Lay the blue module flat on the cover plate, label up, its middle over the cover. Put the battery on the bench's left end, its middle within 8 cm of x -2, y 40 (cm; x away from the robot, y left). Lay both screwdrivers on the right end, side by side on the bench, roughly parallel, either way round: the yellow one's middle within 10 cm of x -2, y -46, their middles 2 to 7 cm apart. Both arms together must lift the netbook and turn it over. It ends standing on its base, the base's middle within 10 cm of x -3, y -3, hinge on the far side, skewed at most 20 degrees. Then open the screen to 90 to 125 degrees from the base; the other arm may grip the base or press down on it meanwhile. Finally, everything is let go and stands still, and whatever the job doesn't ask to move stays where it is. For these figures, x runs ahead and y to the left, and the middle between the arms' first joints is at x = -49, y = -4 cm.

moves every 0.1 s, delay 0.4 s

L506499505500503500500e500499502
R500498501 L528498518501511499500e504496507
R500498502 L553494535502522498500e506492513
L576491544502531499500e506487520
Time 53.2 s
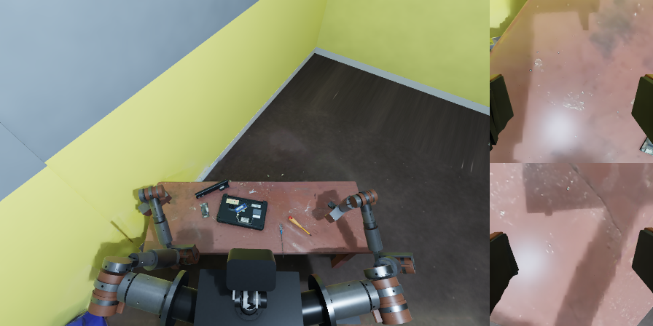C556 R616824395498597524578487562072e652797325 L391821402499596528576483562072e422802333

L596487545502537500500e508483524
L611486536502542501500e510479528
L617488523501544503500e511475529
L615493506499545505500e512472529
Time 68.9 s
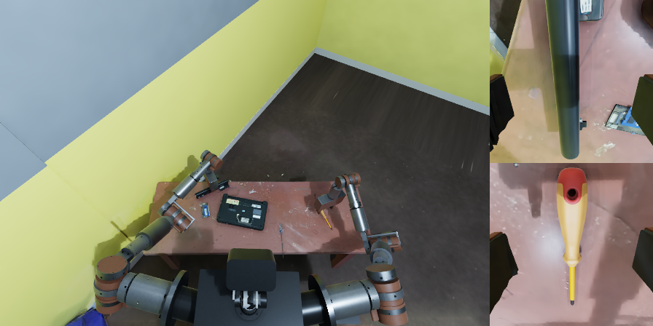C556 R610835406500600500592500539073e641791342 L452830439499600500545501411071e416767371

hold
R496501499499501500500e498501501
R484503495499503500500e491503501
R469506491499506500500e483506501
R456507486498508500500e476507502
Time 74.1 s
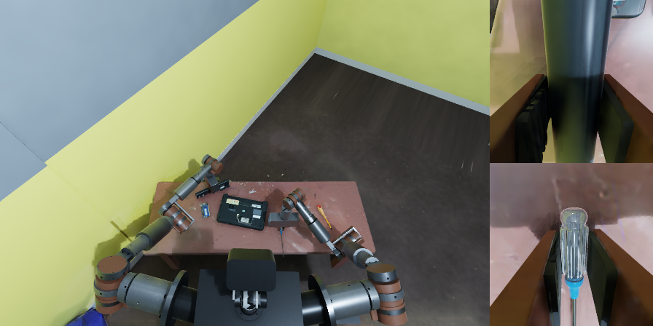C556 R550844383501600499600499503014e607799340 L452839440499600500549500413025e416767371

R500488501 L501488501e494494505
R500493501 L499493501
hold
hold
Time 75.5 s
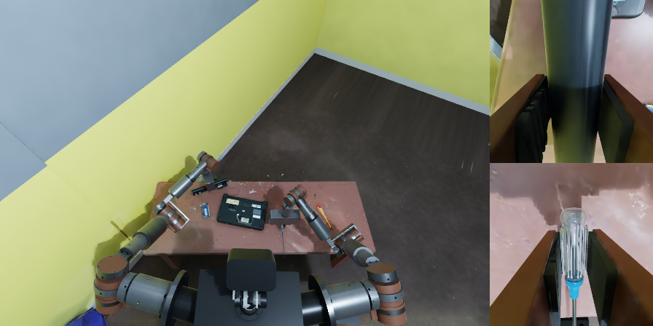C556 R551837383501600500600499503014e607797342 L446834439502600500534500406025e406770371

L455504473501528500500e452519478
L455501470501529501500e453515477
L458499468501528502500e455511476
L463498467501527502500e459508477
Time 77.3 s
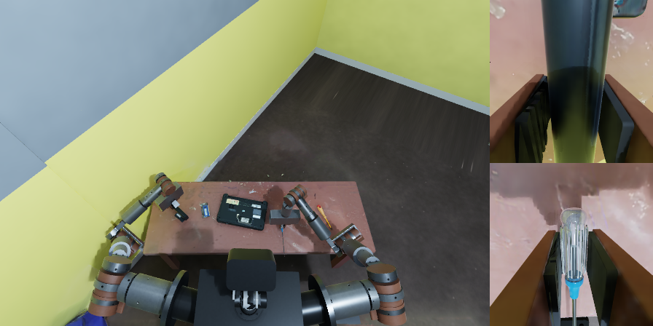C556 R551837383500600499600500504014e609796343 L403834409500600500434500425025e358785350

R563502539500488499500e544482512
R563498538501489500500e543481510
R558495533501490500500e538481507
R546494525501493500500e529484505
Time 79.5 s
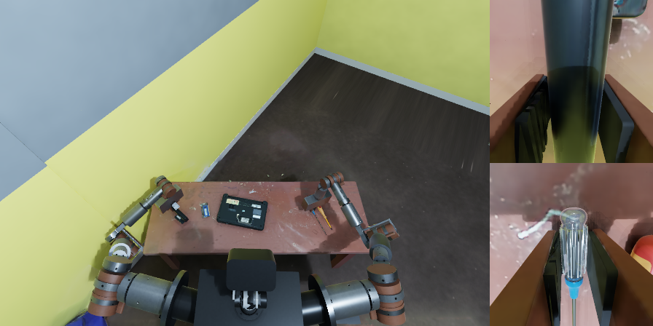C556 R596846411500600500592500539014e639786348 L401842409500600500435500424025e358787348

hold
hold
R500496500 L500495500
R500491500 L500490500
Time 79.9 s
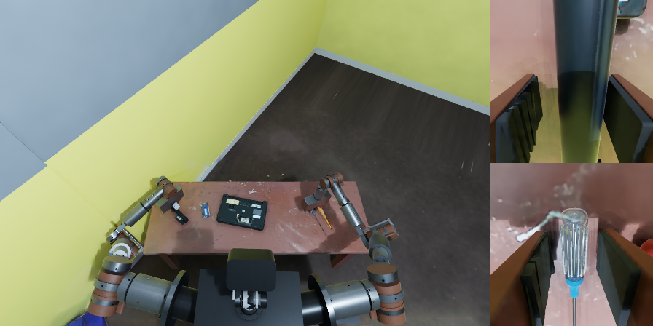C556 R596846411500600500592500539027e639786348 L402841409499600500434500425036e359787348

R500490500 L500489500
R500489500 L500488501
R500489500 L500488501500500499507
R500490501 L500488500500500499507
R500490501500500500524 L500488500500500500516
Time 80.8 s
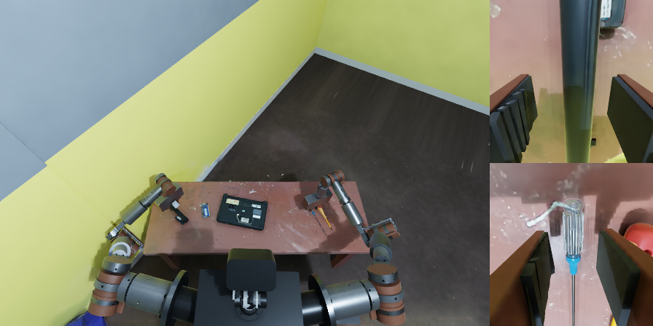C556 R596840410501600499592500539045e639784350 L403834408500600500434500425053e358785350

L500498500
hold
hold
hold
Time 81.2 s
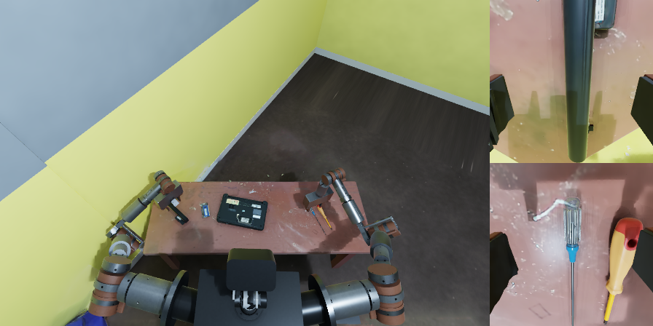C556 R596836410500600499592500539072e640783351 L403829409500600500434500425071e359783352

L512500505500503500500e509500506
L544499517501513499500e531497521
L577495528503523499500e554491534
L593486531505528500500e567483539
L587480526506527501500e564478534
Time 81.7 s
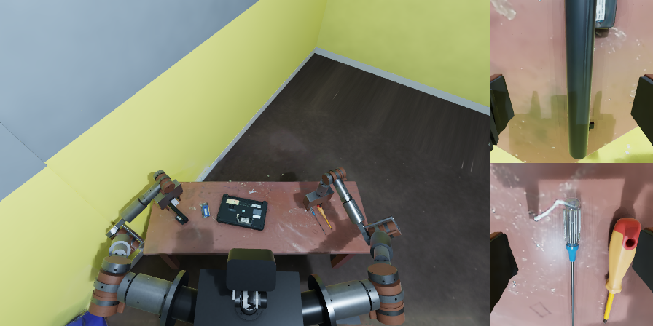C556 R596836410500600499592500539072e640783351 L403829410499600500433499426071e364782355

L558482516505518502500e543481521
L524492506502507501500e518491509
L504498501
hold
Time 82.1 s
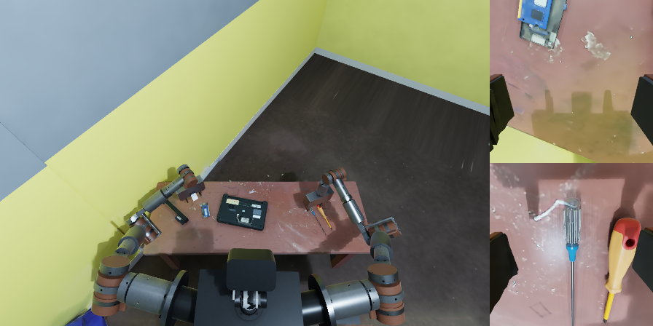C556 R596836410500600499592500539072e640783351 L439825421501600505410503457071e381778365

hold
hold
L516506504502504500500e512501500
L556520511508515501500e540503500
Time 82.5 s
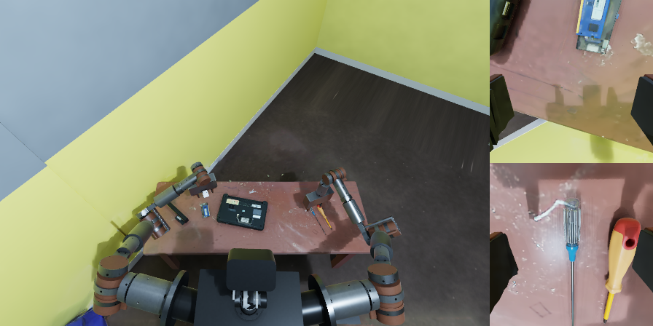C556 R596836410500600499592500539072e640783351 L446822422501600508407504462071e394775369

L599527513515527503500e568502497
L623521509520534505500e583498491
L617507502521534505500e575494487
L579498497515523503500e549494489
L531497496506509501500e519497495
L504500499
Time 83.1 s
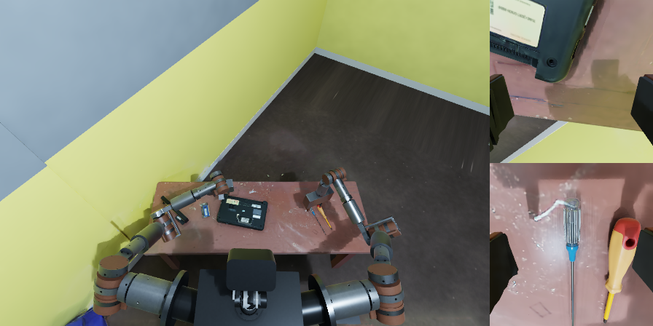C556 R596836410500600499592500539072e640783351 L482832428503596528400503498071e411775367

hold
hold
hold
L500505500
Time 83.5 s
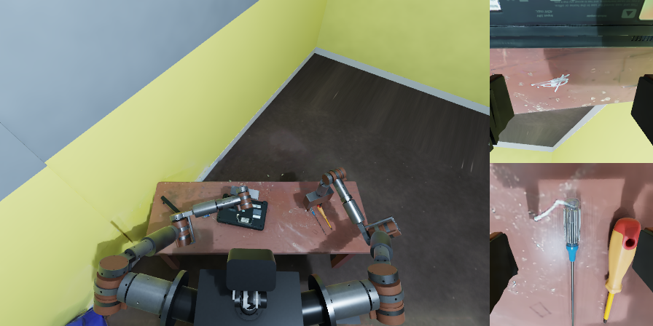C556 R596836410500600499592500539072e640783351 L503831426509591540402500520071e427774364

L500510500
L500512499
L500512499e506509491
L500512500e506509490
L501513499
L499510496
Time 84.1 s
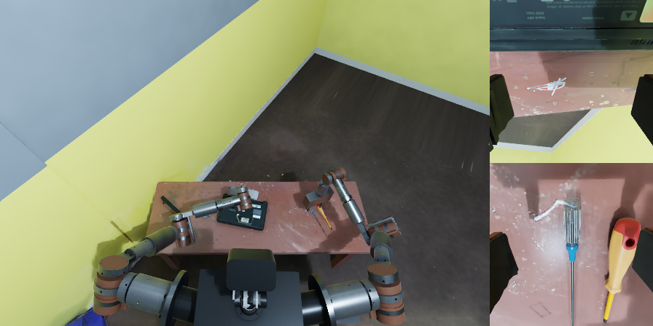C556 R596836410500600499592500539072e640783351 L503834427508591540402500520071e427775363

L499507493499499500500
L498504490498499500500
L498501489
L498501488498501500500
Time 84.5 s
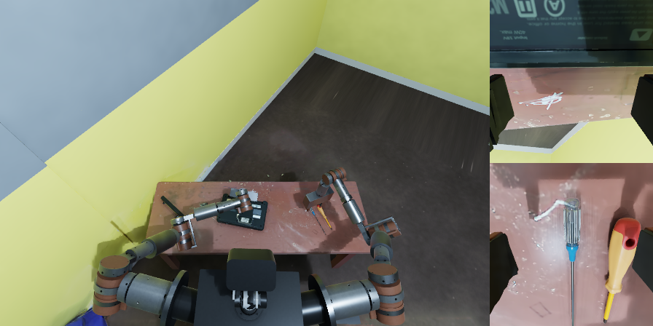C556 R596836410500600499592500539072e640783351 L502840426508591540402499520071e428778361

L498501487497501500500e501508493
L498501488497500501500e502508493
L499501488
L499500488498500500500
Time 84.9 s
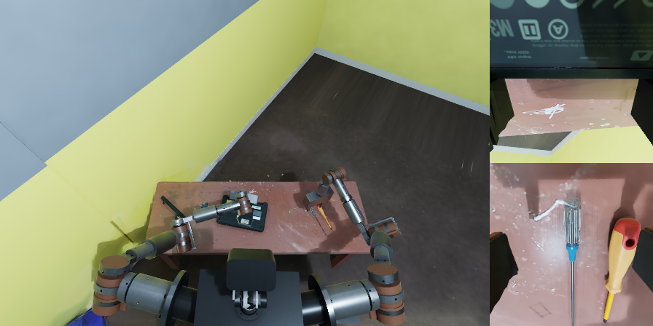C556 R596836410500600499592500539072e640783351 L502840422508592538402500520071e427780359

L498501487497501500500
L498501488497500500500
L498501488497500501500
L499500488
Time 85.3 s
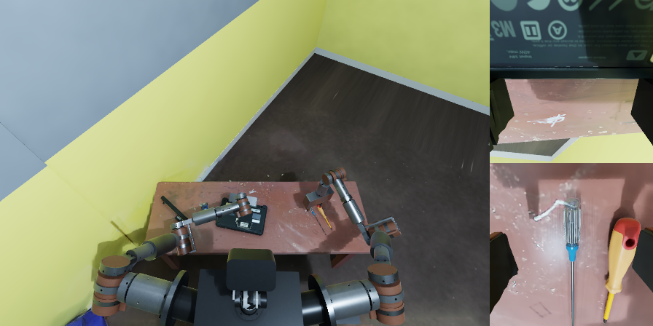C556 R596836410500600499592500539072e640783351 L501839417507593535402500520071e427783357

L499500488498501500500
L499501487
L498501488498500500500
L498501488497500501500
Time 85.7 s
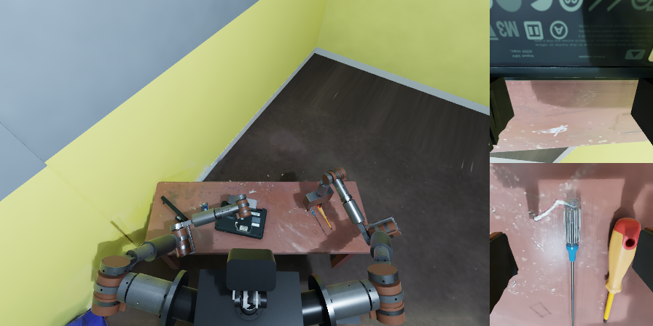C556 R596836410500600499592500539072e640783351 L500839412507595532402500521071e426784356

L498500488
L498500488498500500500
L498501487497501500500
L498501488
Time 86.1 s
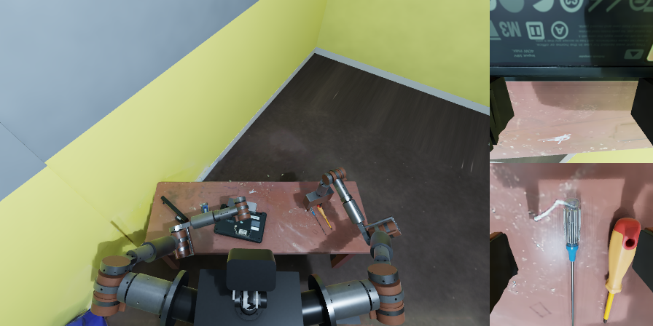C556 R596836410500600499592500539072e640783351 L499839407506596529402500521071e425786355

L498501488498500500500
L498501487
L499500488498500500500
L499500488497501501500
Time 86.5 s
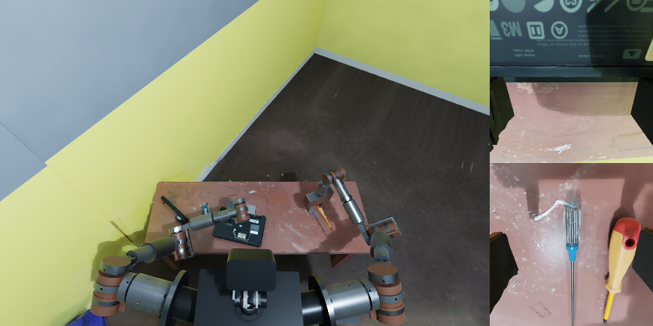C556 R596836410500600499592500539072e640783351 L498839402506596526403500522071e425788353

L498501488
L498501488498500500500
L498501487
L498500488498500500500
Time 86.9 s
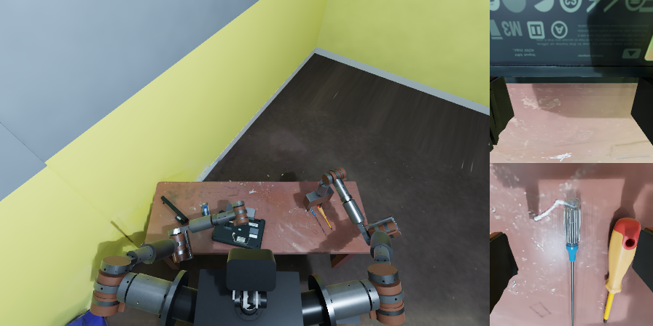C556 R596836410500600499592500539072e640783351 L497839397505597523402500522071e424790352

L498500488
L499500488498501501500e502506492
L499501487e503506492
L499500488498501500500
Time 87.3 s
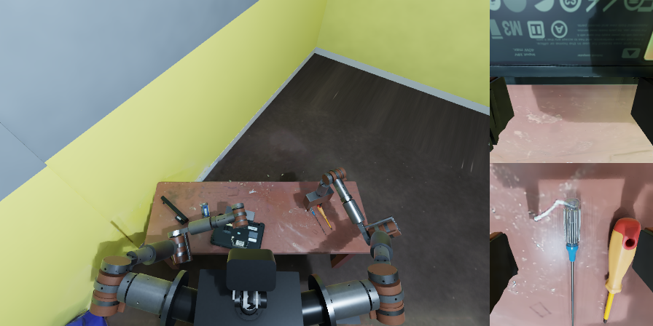C556 R596836410500600499592500539072e640783351 L496839391505598520403501523071e424791350

L498500488
L498501488498500500500
L498501488
L498500488498500500500
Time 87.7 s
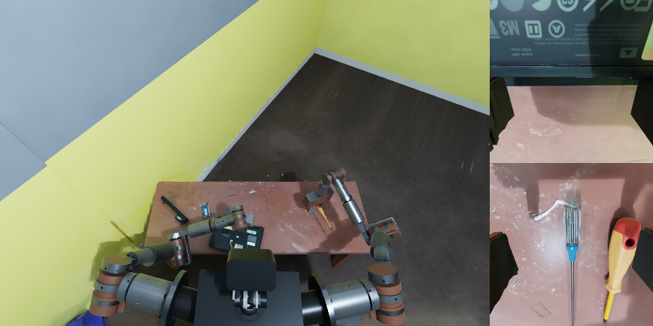C556 R596836410500600499592500539072e640783351 L495840386504598517403500524071e423793348

L498500487
L499500493
L500501498
L501498502504500499500
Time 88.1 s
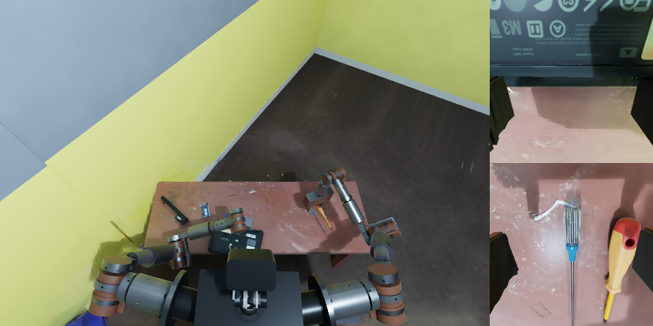C556 R596836410500600499592500539072e640783351 L494840381504599515403500524071e423795346

L501496503509500498500
L500495503513500498500
L501494503515500497500e493514483
L500493501515501497500e493517477
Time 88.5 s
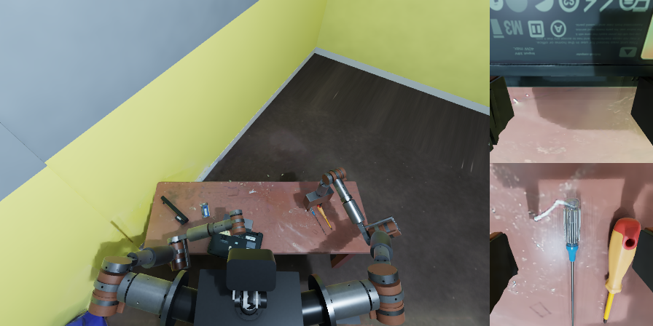C556 R596836410500600499592500539072e640783351 L494839380504599516403500524071e422797344

L500494498514500497500
L500494496515500496500
L499493496515501496500e490518471
L498493495515501497500e497523454
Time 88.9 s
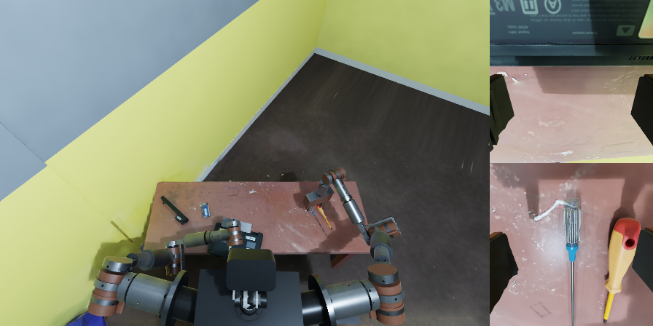C556 R596836410500600499592500539072e640783351 L494836381509592538403500524071e418801339

L499494492514499497500
L499495492514499496500
L499494493515500496500e493516449
L498497494511500498500e494511460
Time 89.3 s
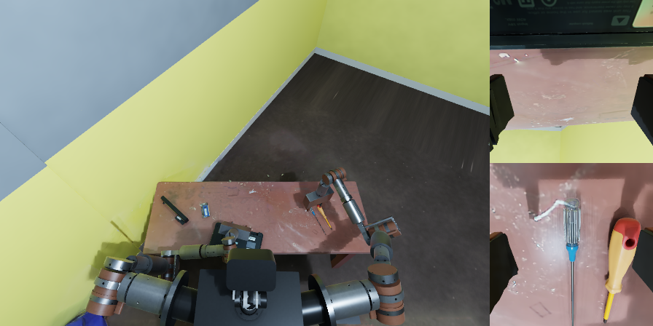C556 R596836410500600499592500539072e640783351 L493833381514580559403499525071e414808327

L498499494507500499500
L499499497504500499500
Le500501492
Le502501493
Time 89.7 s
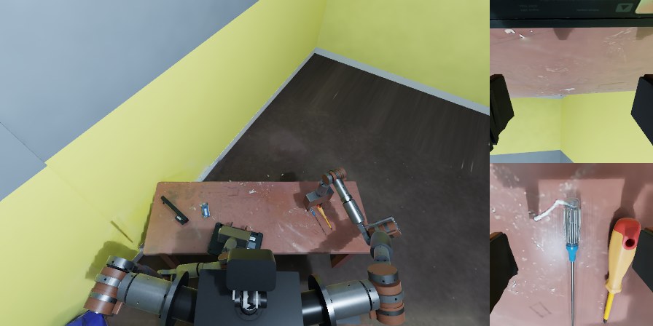C556 R596836410500600499592500539072e640783351 L494830378519565574403500525071e411814311

hold
hold
hold
hold
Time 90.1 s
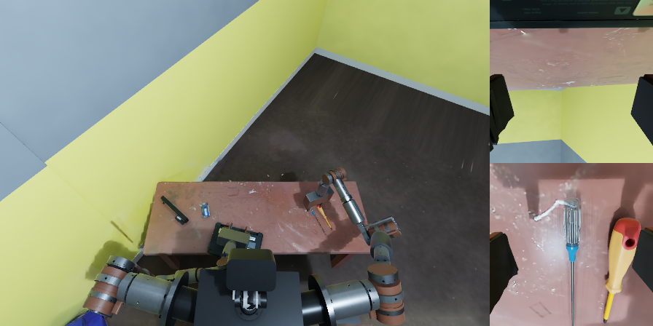C556 R596836410500600499592500539072e640783351 L493829377519562576403500525071e410815306

hold
L499500499e500500497
L498501497502500500500e499502490
L497502493504500500500e497503480
L496503489505500501500e496503471
L495503485506500501500e496503463
L494502480508501502500e494502455
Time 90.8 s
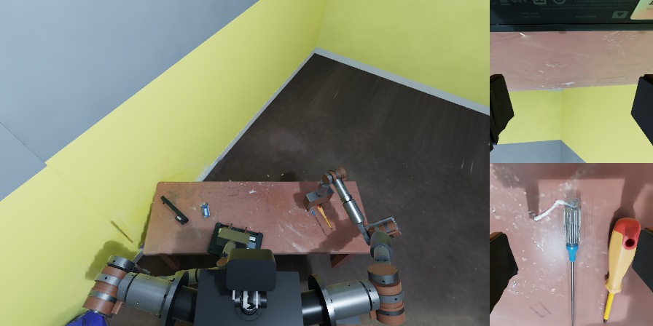C556 R596836410500600499592500539072e640783351 L493829377520560577403500525071e410816303

L493502475509502504500e493499450
L494501471508502505500e493496447
L496499467508504506500e494492445
L499497464509506507500e492488444
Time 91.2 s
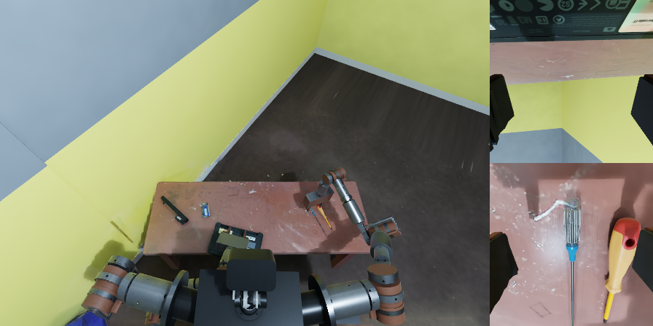C556 R596836410500600499592500539072e640783351 L491829371520551583403496526071e407816288

L501497461509506508500e493485445
L504497458508507508500e494482448
L507497458506508508500e494480453
L508496460505508509500e495479457
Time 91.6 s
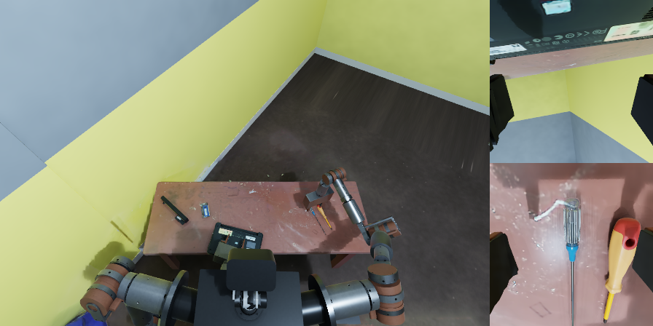C556 R596836410500600499592500539072e640783351 L490827358522540589406484531071e404813266

L508497464505508508500e496480464
L508498469504507506500e496482471
L506499477502505505500e498486479
L503500487501503503500e499492488
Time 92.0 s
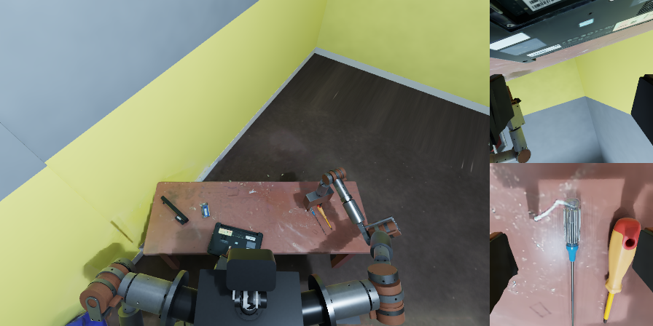C556 R596836410500600499592500539072e640783351 L493824341529532590413469539071e401806247

L500500495e499497496
hold
hold
hold
